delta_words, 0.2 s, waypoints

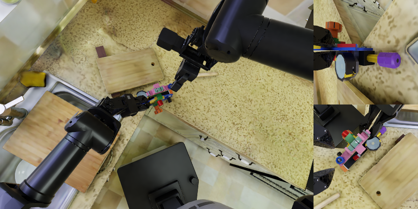R 157 595 209, -12 99 -8, 39 12 91, 42. L 61 716 152, 65 71 26, -38 0 93, 6. Camera 799, 14 97 19, 99 -14 0

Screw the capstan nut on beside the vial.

R right 1 up 13 away 5 tipaway 1 open 1 L left 2 up 2 tipaway 0 close 6
